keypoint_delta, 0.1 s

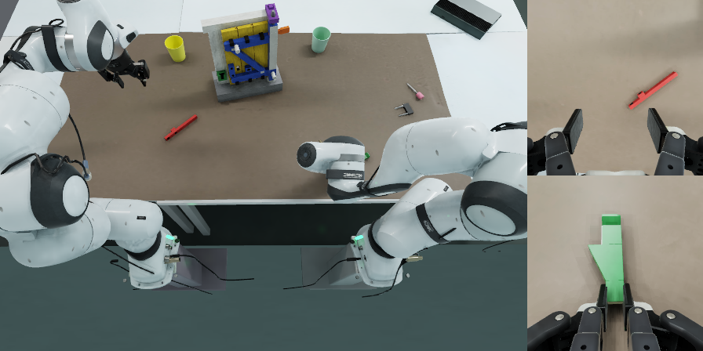R 313 1017 485, 58 76 29, 44 0 -90, 16. L -426 800 674, -1 99 11, 100 0 9, 69. Camera 1034, 0 92 40, 100 0 0

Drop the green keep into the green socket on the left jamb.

R500456501505500485491500514 L500500500504500500495500500
